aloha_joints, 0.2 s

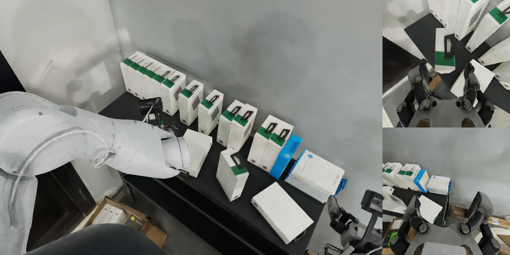R joints -52 -74 88 -121 -71 5 76, 557 -238 248, 95 14 -29, 15 -99 -1, 120. L joints -55 -80 73 -102 -136 38 44, 531 342 142, 53 63 -57, 76 -65 0, 81. Camera 163 -51 812, 51 36 -78, 58 -82 0
[-0.965, -1.403, 1.269, -1.787, -2.373, 0.668, 0.760, 0.67, -0.899, -1.300, 1.540, -2.106, -1.236, 0.084, 1.325, 1.00]

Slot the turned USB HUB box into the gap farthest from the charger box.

[-0.944, -1.405, 1.280, -1.772, -2.363, 0.660, 0.753, 0.66, -0.899, -1.300, 1.540, -2.106, -1.236, 0.084, 1.325, 1.00]
